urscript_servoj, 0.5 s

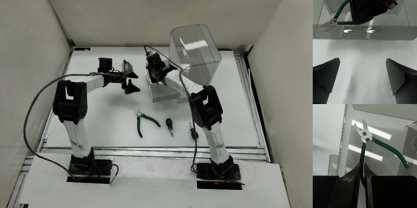R joints 35 130 109 -27 10 10, 481 13 91, 64 24 -73, 37 -93 2, 6. L joints -7 119 75 -3 64 41, 443 109 97, 20 -93 -31, -98 -22 2, 87. Camera -130 -24 913, 47 2 -88, 3 -100 -1
servoj([0.6152, 2.2688, 1.8944, -0.4646, 0.1736, 0.1774]) # right
rq_move(238) # right
servoj([-0.1226, 2.0709, 1.3074, -0.0446, 1.1216, 0.7221]) # left
rq_move(4) # left

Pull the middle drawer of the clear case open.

servoj([0.6123, 2.2793, 1.8782, -0.4441, 0.1797, 0.1798]) # right
rq_move(255) # right
rq_move(1) # left
